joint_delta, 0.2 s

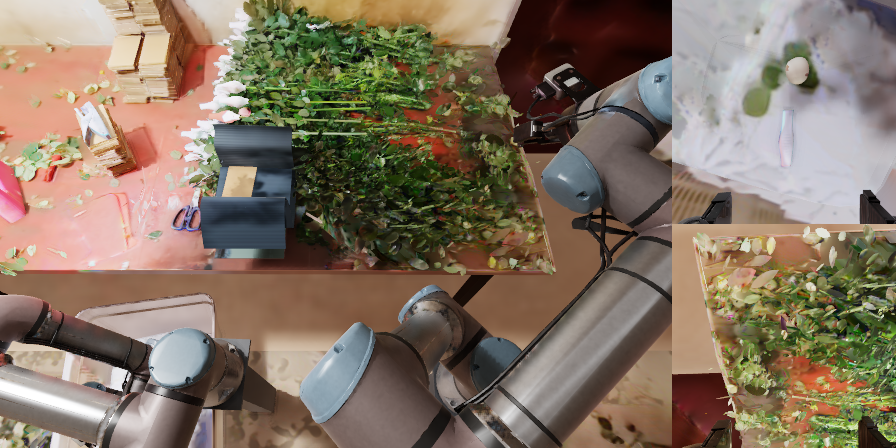R joints 45 -127 110 -95 -70 -40, 378 -365 1214, 50 -1 -87, 1 100 -1, 88. L joints 168 -4 126 -222 -81 -41, -99 692 407, -12 21 -97, -86 -50 0, 88. Camera -127 3 1795, 47 2 -88, 4 -100 0

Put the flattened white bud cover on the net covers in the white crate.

L499492507498501499500
